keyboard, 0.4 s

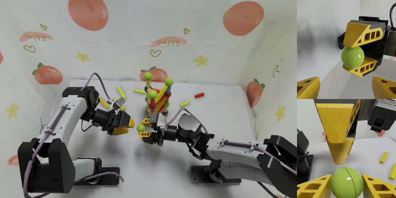R -35 652 265, -97 11 20, 20 2 98, 33. L -84 636 264, 87 46 -16, 46 -89 -4, 58. Camera 829, -1 85 52, 100 1 0

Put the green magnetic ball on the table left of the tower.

R> x5 L> x1
